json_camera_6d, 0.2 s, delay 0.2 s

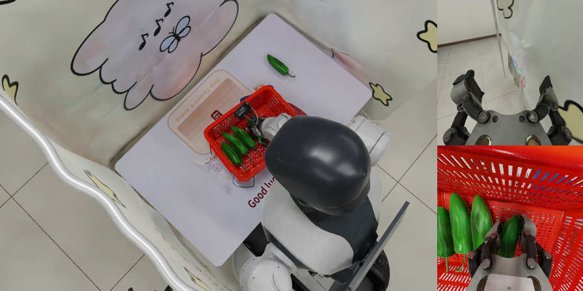R 132 -82 1662, -37 -10 92, 67 -72 19, 35. L -203 391 1206, -45 -76 48, 89 -45 11, 121. Camera 1608, 0 -26 -97
{"right": {"position": [0.132, -0.082, 1.662], "rotation": [-0.643, -0.692, -0.328, 0.672, -0.715, 0.194], "gripper": 0.035}, "left": {"position": [-0.203, 0.391, 1.206], "rotation": [-0.132, -0.475, -0.870, 0.885, -0.452, 0.113], "gripper": 0.121}}

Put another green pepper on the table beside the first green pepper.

{"right": {"position": [0.133, -0.085, 1.649], "rotation": [-0.644, -0.693, -0.324, 0.672, -0.715, 0.193], "gripper": 0.030}, "left": {"position": [-0.203, 0.391, 1.206], "rotation": [-0.132, -0.475, -0.870, 0.885, -0.452, 0.113], "gripper": 0.121}}
